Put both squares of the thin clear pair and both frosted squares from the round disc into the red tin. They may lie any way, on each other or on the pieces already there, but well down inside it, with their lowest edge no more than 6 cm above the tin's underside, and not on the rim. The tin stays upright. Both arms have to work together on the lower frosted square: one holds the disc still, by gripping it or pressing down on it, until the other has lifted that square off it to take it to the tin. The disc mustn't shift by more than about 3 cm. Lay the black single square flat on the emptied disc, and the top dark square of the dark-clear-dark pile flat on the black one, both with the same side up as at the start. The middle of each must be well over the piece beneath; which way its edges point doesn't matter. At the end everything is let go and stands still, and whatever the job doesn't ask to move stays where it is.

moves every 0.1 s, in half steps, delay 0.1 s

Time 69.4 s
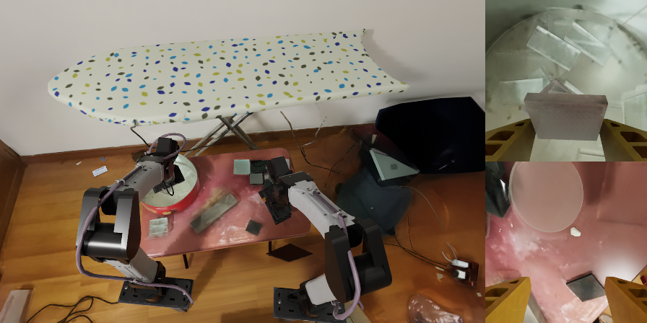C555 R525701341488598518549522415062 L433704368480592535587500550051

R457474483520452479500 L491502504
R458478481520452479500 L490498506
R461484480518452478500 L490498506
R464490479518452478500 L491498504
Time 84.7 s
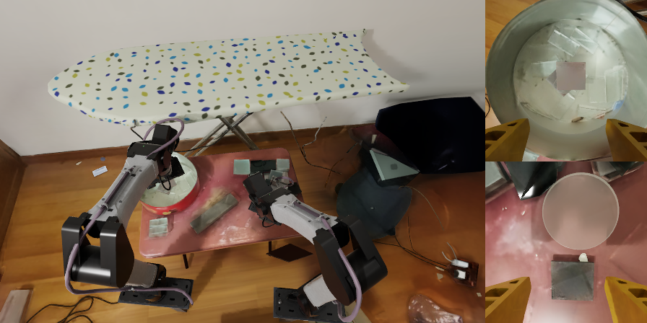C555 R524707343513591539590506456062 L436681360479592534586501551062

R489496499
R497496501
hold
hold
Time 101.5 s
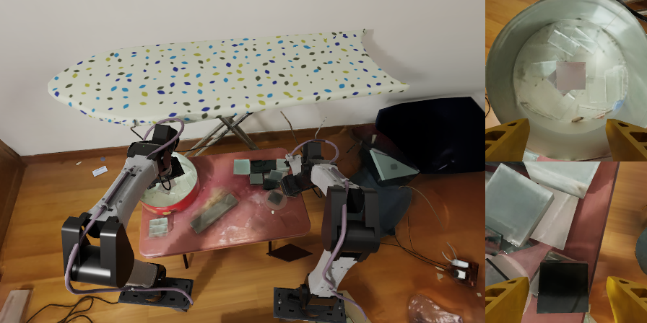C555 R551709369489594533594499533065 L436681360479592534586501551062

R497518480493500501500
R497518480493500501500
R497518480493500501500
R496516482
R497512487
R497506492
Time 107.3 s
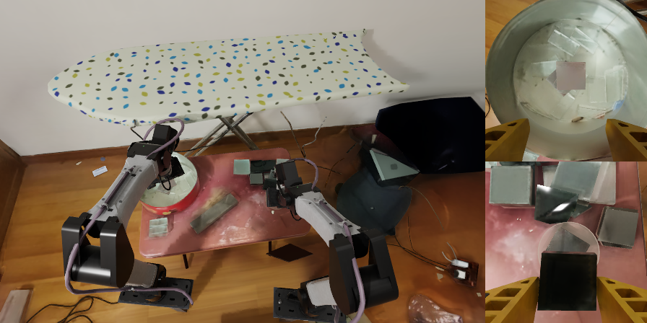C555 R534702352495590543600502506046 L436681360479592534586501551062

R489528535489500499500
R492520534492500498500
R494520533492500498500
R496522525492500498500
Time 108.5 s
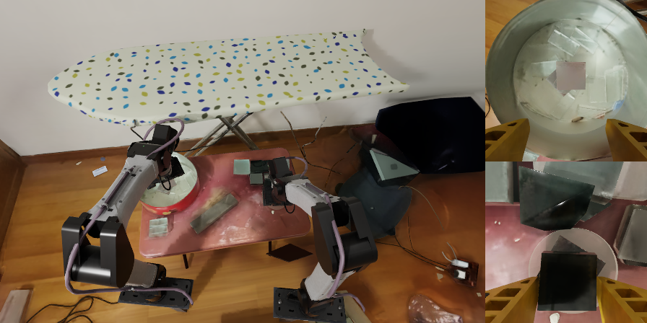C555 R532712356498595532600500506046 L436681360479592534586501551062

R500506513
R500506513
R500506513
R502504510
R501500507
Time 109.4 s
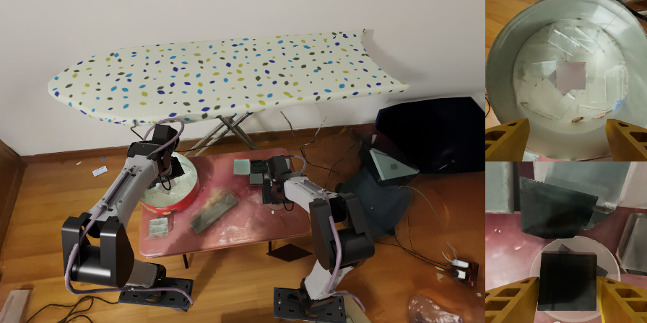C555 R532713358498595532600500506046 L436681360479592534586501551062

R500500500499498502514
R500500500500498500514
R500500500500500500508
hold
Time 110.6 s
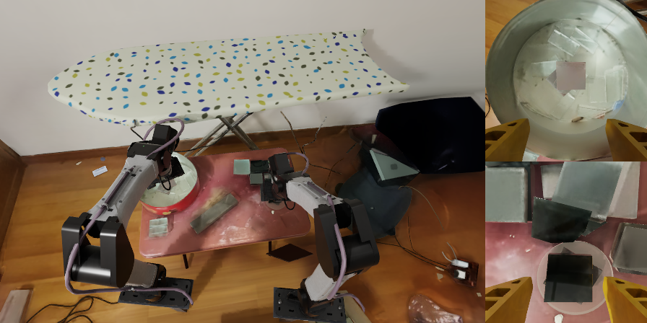C555 R531705360496592539600502506059 L436681360479592534586501551062

R501428462526500506500
R501446458521500506500
R502472465512500504500
R498488477506500501500
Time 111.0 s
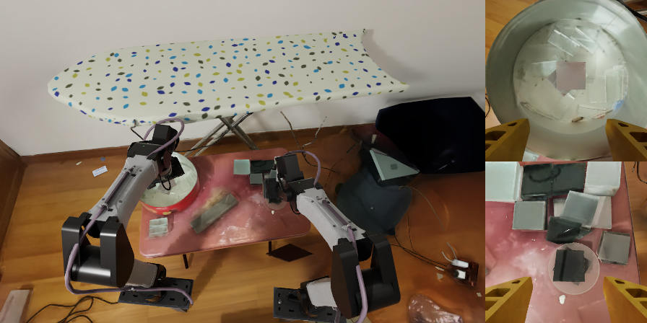C555 R532692357492585553600505507059 L436681360479592534586501551062

R497502483
R497506483
R497506483
R497506483
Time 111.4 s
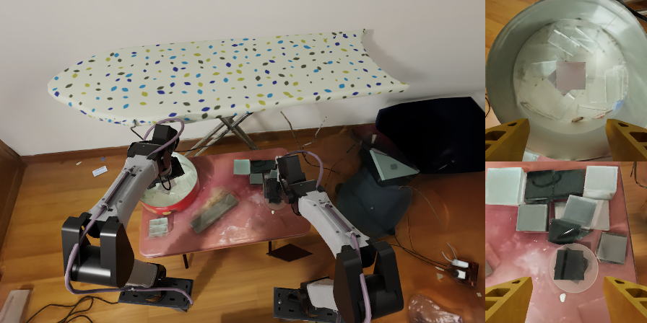C555 R532691356492584554600505507059 L436681360479592534586501551062

R497502487
R498498495
hold
hold
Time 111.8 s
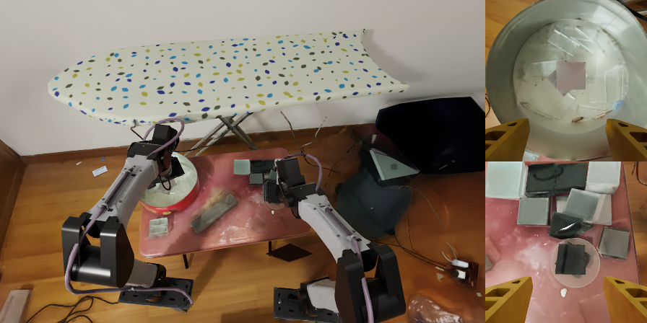C555 R532691354492584554600504508059 L436681360479592534586501551062

hold
hold
hold
hold
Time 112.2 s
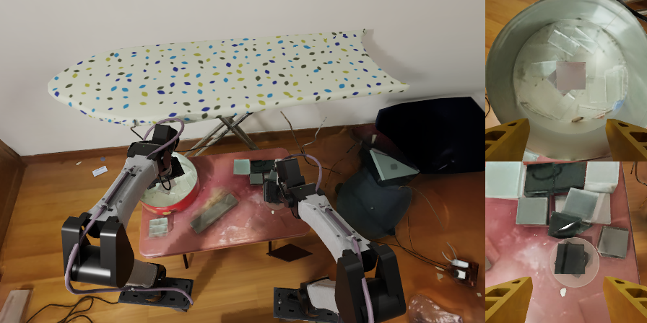C555 R532692354493584554600504507059 L436681360479592534586501551062

hold
hold
hold
hold
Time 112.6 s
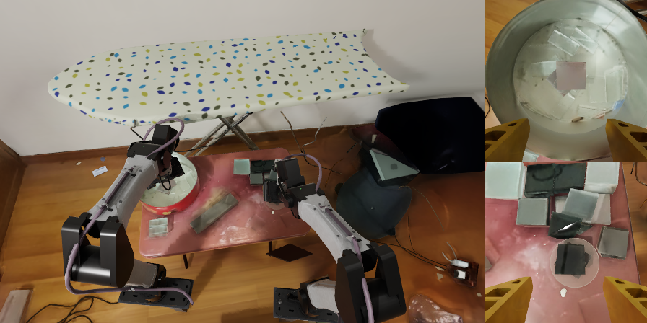C555 R532692354492584554600504507059 L436681360479592534586501551062

hold
hold
hold
hold
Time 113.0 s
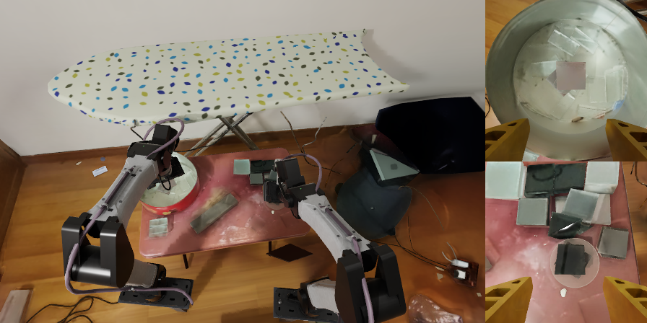C555 R532692354492584554600504507059 L436681360479592534586501551062

hold
hold
hold
hold
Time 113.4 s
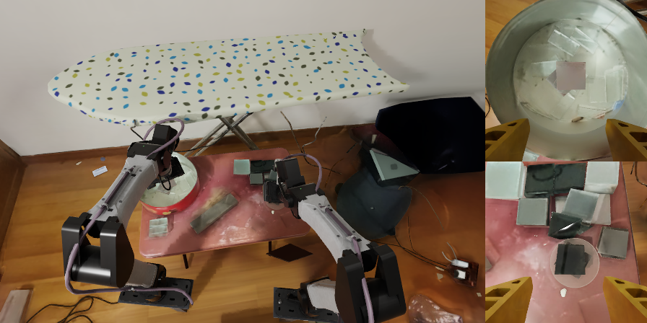C555 R532692354492584554600504507059 L436681360479592534586501551062

done
